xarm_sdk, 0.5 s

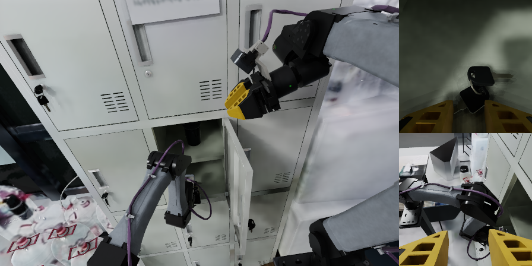R 216 -63 547, 8 91 -41, 100 -8 2, 30. L 445 81 14, 89 -14 -43, -15 -99 2, 23. Camera -140 22 727, 83 -2 -56, -9 -99 -10
right.set_servo_cartesian([215.8, -63.2, 547.1, 177.9, -65.9, 87.4])
right.set_gripper_position(272)
left.set_servo_cartesian([445.4, 80.6, 14.3, 177.1, -64.2, -5.8])
left.set_gripper_position(206)

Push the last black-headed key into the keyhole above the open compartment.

right.set_servo_cartesian([216.0, -63.2, 547.1, 177.9, -65.9, 87.4])
right.set_gripper_position(270)
left.set_servo_cartesian([442.8, 75.9, 11.5, 177.6, -64.0, 3.7])
